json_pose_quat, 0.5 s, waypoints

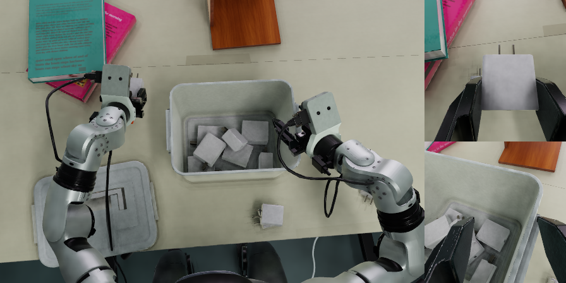R 334 -149 176, 74 41 -53, 41 -90 -12, 56. L 430 155 103, 73 -15 -67, -16 -99 4, 41. Camera 78 7 918, 28 -1 -96, -5 -100 0
{"right": {"position": [0.334, -0.149, 0.176], "rotation": [0.154, -0.861, -0.156, -0.459], "gripper": 0.056}, "left": {"position": [0.430, 0.155, 0.103], "rotation": [0.051, 0.911, -0.065, 0.403], "gripper": 0.041}}

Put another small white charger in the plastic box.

{"right": {"position": [0.329, -0.184, 0.173], "rotation": [0.108, -0.860, -0.108, -0.487]}, "left": {"position": [0.410, 0.110, 0.162], "rotation": [0.122, 0.895, -0.150, 0.403], "gripper": 0.027}}
